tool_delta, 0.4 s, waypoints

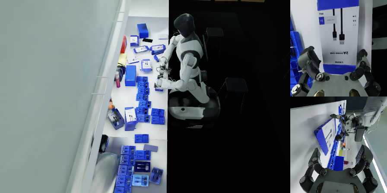R 187 2134 2208, -15 14 -98, -2 -99 -14, 119. L 165 2188 2077, 0 83 55, 98 11 -15, 118. Camera 2208, 0 75 66, 100 1 0

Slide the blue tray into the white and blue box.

R498508493500500500501 L500500500500500500496
